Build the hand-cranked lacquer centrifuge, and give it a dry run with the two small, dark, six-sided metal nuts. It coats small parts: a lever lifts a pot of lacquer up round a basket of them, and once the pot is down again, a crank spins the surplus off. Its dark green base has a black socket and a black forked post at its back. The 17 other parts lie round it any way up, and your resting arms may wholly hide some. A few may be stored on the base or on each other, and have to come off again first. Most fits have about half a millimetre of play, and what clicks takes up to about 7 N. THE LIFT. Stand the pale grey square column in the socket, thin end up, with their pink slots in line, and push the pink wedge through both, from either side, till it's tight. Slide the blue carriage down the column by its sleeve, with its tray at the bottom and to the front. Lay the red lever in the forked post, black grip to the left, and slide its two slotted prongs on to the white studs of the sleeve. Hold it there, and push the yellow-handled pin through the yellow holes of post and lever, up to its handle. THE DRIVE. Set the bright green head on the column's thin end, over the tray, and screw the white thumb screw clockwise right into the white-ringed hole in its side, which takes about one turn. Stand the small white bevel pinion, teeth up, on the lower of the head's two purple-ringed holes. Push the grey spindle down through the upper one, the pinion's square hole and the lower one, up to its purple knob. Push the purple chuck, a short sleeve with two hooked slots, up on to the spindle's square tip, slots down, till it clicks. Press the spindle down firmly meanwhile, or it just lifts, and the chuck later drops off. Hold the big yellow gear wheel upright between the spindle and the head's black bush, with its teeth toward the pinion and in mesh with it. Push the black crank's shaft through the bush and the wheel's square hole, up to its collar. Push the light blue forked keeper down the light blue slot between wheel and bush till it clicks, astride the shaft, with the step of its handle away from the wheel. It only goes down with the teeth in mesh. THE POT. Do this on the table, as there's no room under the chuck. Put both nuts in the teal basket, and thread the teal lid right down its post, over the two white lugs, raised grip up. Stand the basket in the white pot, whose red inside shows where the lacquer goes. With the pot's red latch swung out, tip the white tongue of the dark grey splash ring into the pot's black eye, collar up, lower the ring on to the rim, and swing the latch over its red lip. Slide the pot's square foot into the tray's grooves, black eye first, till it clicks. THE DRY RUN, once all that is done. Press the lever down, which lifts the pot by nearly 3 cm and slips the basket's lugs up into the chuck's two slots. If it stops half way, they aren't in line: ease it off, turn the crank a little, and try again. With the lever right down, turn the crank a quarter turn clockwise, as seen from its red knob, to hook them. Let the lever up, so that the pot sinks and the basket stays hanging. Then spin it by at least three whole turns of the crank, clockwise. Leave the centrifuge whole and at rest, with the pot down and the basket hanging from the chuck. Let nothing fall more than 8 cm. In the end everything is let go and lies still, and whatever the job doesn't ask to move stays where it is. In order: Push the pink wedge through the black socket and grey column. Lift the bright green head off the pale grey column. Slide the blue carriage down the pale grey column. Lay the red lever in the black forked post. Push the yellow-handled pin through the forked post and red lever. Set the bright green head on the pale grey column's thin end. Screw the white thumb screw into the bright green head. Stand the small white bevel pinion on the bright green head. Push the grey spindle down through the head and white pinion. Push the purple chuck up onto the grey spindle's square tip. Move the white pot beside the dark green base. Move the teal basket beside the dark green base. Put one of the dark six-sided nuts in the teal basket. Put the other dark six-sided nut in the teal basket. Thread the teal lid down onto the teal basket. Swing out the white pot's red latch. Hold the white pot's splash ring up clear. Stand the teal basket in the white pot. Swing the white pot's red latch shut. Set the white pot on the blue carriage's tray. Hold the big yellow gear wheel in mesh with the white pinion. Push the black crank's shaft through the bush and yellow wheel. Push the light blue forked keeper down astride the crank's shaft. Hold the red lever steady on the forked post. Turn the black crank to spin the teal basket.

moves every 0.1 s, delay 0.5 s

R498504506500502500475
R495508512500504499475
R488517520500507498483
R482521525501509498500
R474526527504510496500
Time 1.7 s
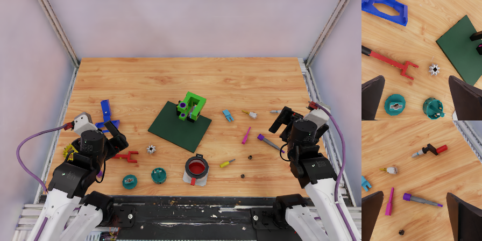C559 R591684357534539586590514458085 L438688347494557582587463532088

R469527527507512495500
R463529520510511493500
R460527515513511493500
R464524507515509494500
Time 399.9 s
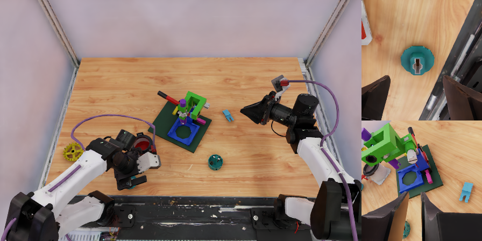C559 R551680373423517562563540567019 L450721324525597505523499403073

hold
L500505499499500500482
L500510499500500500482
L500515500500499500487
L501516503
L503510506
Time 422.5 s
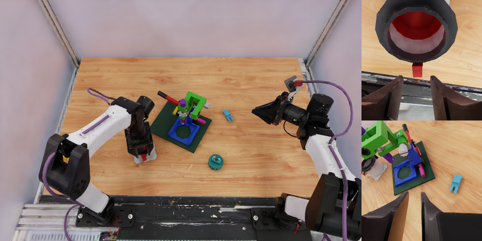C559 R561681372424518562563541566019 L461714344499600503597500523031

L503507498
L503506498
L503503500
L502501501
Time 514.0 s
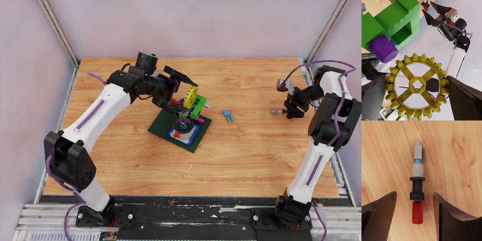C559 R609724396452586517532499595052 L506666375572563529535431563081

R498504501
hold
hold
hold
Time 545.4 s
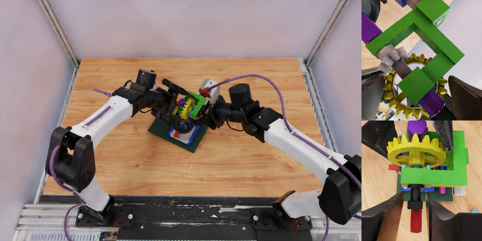C559 R513683367426549546550495587032 L504685377571564531534431564087

R512487492498500499540 L483492495498502500500
R520470494500501499532 L470486495504505500500
R525454499503503498505 L460479497511507499500
R524443522508506496500 L456477497527513500500
R521443540510508493500 L457480495539518500500
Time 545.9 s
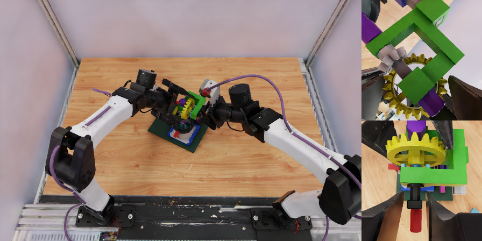C559 R514683367426549546550495586043 L504685377571564531534431564087

R523455556510511489500 L461485493550522503500
R525470565507514485500 L463486497558523504500
R528492565499516483500 L464484500563523508500
R530505562493517483500 L464482502566522510500
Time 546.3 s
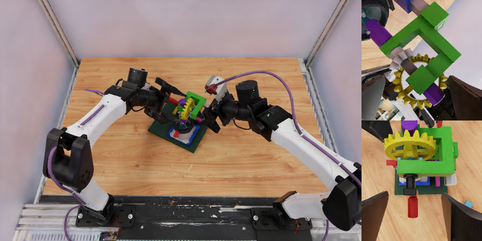C559 R520668370429546552554489583074 L491683378572561533538426555087

R526534550481517485500 L467481502566520513500
R523560538471518487500 L469482501564517514500
R521581524463519488500 L473483500558514515500
R520589515459520489500 L476483500553512515500
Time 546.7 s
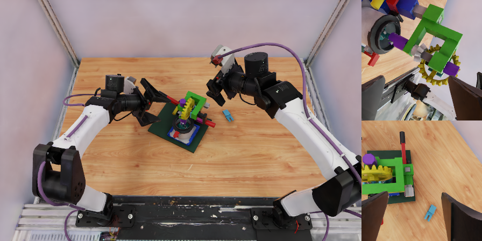C559 R525657387439546564561476575074 L479685375576550542547414519087

R523587506460522489500 L480482501545510514500
R526583500461523489500 L483484500539508512500
R528579492463522489500 L487485500531506510500
R528575488464522488500 L490487500525504508500
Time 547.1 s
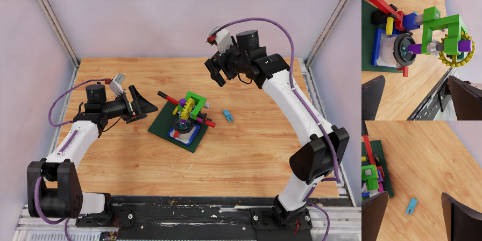C559 R530668404456565562570480569074 L469685374578534553555424467087

R527567482467520488500 L494486500518503505500
R526560479470519488500 L497487501512502503500
R523549475474516490500 L498488500508502501500
R522540476478514491500 L499489500506501501500
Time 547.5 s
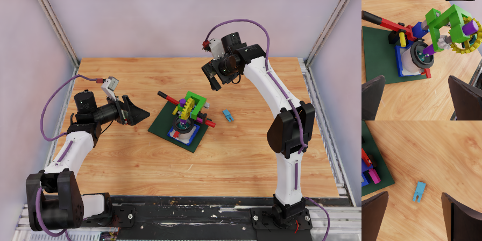C559 R535694409475587541580495559074 L463684374578524558560446440087

R517530481483511493500 L499490500505501500500
R513523486488508494500 L499490500505501500500
R508514489491505496500 L499491500504500500500
R506508489493504497500 L499493500503500500500
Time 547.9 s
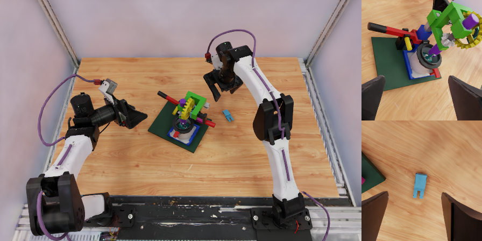C559 R542716407491598517589501545074 L462683374579520558560456434087

R506504490494503498500 L499496501
R505504491495503498500
R505504491495503498500
R505504491495503498500
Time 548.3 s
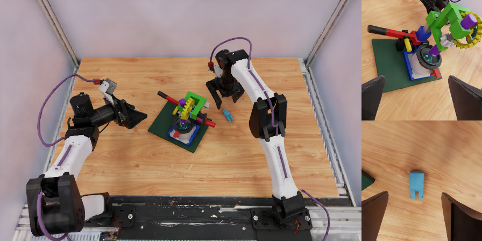C559 R545722405495599509591501540074 L461682374579518558560458432087

R505503492495503498500
R505503494496502498500
R503503496497501499500
R502501499
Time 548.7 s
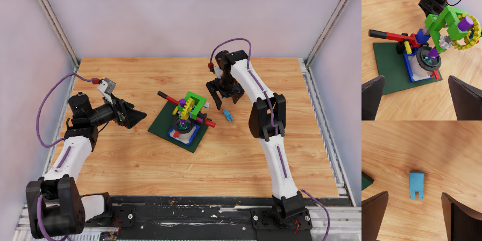C559 R545722404495600509592501540074 L461681374579518559560459431087

hold
R499498502
R499499502
hold
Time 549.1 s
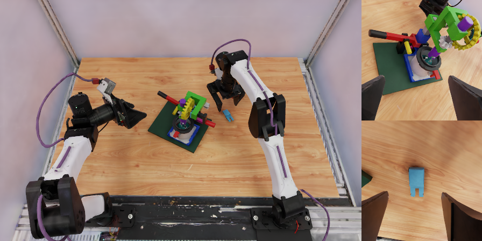C559 R546724402497600504593501538074 L461681374579518559560459431087

hold
R497505501501499501483
R495511501501499501483
R495516501502499501487
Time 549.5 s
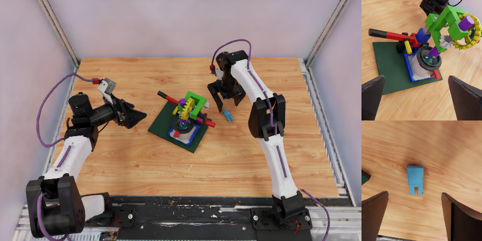C559 R546723402497600504593501537074 L461681374579518558560459432087

R495517501
R495509502503499502500
R494501506505499502500
R494499506505499502500
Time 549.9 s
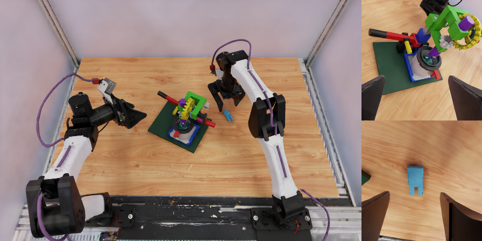C559 R546724402497600504593501537059 L461681374579518558560459431087

R495499504504499502500
R496501503504499502500
R496501502503499502500
R495501502503499502500
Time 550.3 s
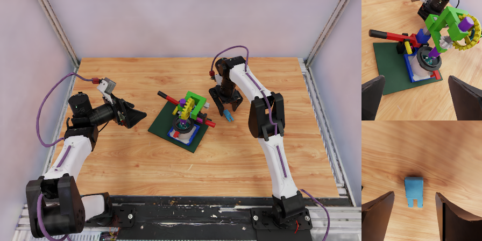C559 R546731401498600502593501537058 L461681374579518558560459431087

R495499503503499502500
R495498503503499502500
R495498503503499502500
R495498503503499502500
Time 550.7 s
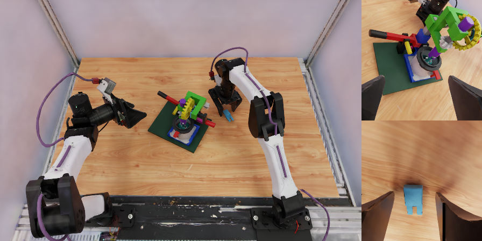C559 R546733402498600503593501537058 L461681374579518558560459431087

R495498502503499502500
R495498503503499502500
R496499503503499502500
R497499503
R497499503
R498499503
R498499503
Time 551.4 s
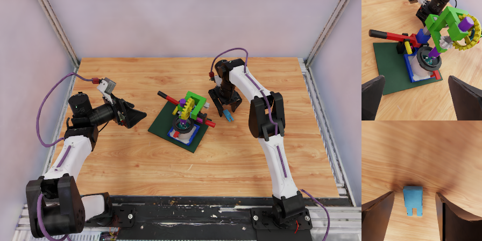C559 R546733402498600503593501537058 L461681374579518558560459431087

R498499501501500500460
R499499500500500500460
R499499498499500500463
R499499495498499500486
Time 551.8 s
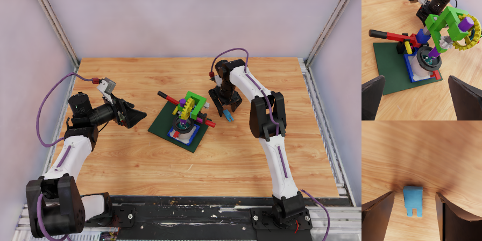C559 R546733402497600505593501537058 L461681374579518558560459431087

R499499495498500500487
R500499495498500500487
R500499495
R500499496
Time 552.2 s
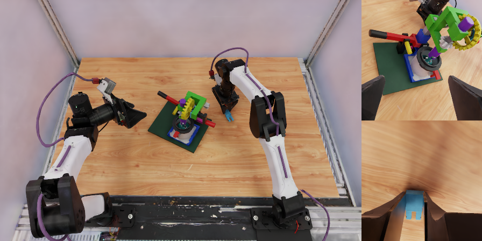C559 R546733404497600508593500538024 L461681374579518558560459431087

R500499496
R500499496
R500499497
R500499499
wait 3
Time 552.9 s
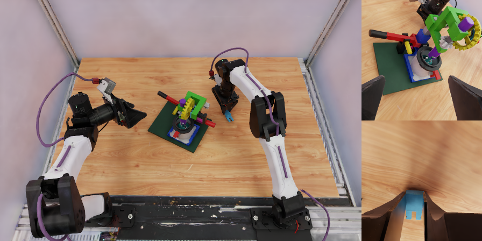C559 R546733403496600506593501538023 L461681374579518558560459431087

hold
R501488501
R502477500
R497465505503500502490
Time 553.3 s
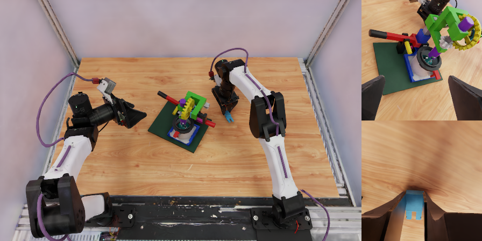C559 R545733403496600505593501538023 L461681374579518558560459431087

R491456511507500505490
R477448519515499511490
R464444523522498517490
R454431525529496522490
R447420529535495526490
R446412529538494529490
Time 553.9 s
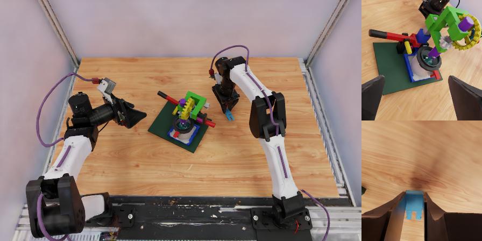C559 R544725404495599509592502538023 L461681374579518558560459431087

R447411527539493530490
R451411519538492529490
R453408514538491529490
R456404505538489529490
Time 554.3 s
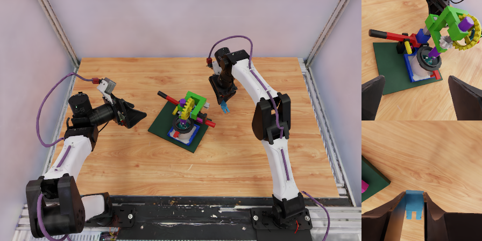C559 R535711407481595525591507542023 L461681374579518558560459431087

R459400498539488529490
R464400488540487529490
R467400481540486529490
R472413472541485528490
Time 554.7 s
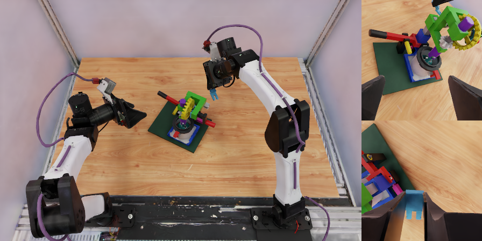C559 R522686408455573552584515552023 L461681374579518558560459431087

R476423466541484528490
R483446460539485525490
R487459457537486524490
R493470455535487522490
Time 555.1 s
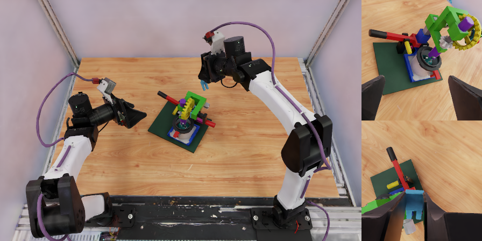C559 R514667402437546562575516564023 L461681374579518558560459431087

R498474454534489521490
R502474456532490519490
R505474457530492517490
R502476470525494515490
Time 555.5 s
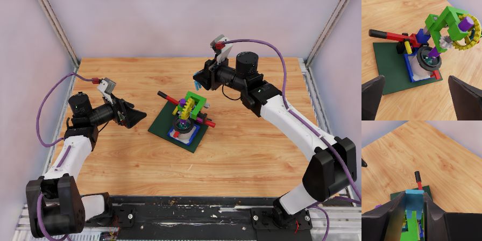C559 R509658387421511560561509579023 L461681374579518558560459431087

R498483481521497512490
R494489494515498509490
R492499501510499506490
R495501505506500504490
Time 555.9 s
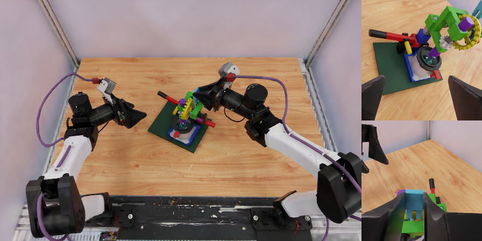C559 R510660373415490553553500585023 L461681374579518558560459431087

R497499504505500503490
R500495502505501503490
R500494502505501503490
R500495502504501503490
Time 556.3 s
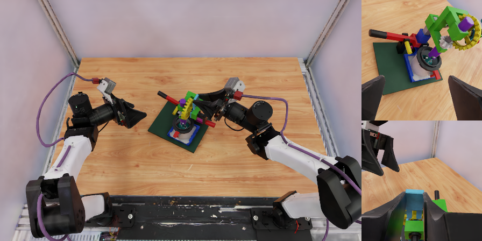C559 R508660369415480548550494587023 L461681374579518559560459431087

R500497502503501502490
R500498502503501502490
R500499502
R500499502
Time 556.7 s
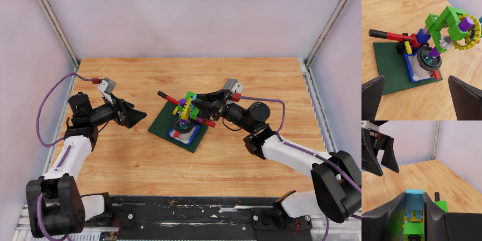C559 R508660370415478547550494587023 L461681374579518559560459431087

R501498502
R501498501
hold
hold
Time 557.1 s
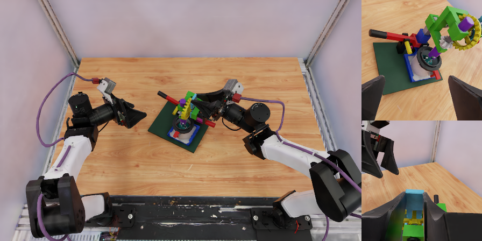C559 R508659370415476547550492586023 L461681374579518559560459431087

hold
hold
hold
hold
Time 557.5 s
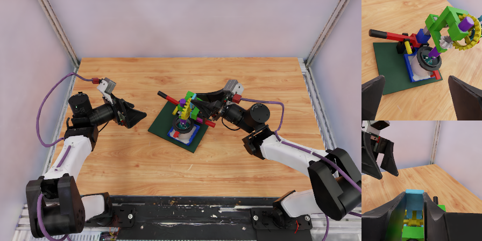C559 R508659370415475547550492586023 L461681374579518559560459431087

R501503500
R502506501500500501490
R502508501
R502509501
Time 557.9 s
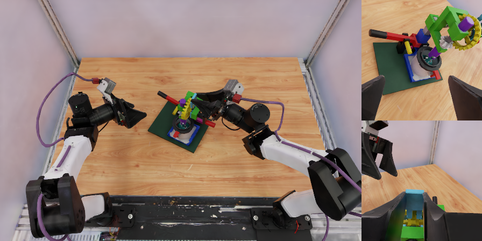C559 R508659370416475547551492586023 L461681374579518559560459431087

R502509502500500502490
R502507501
R502504502
R502501501
R502499502
R502500502
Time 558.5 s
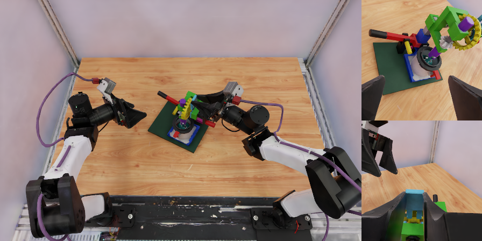C559 R508662370416475547551492586023 L461681374579518559560459431087

R502501502
R502502502
R501502501
hold
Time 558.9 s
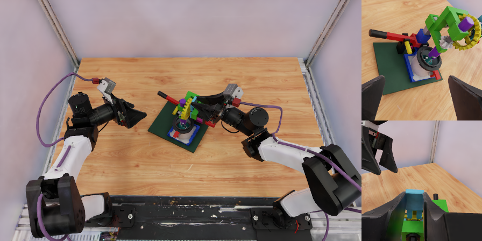C559 R508662370416474547551492586023 L461681374579518559560459431087

hold
hold
hold
R502502501
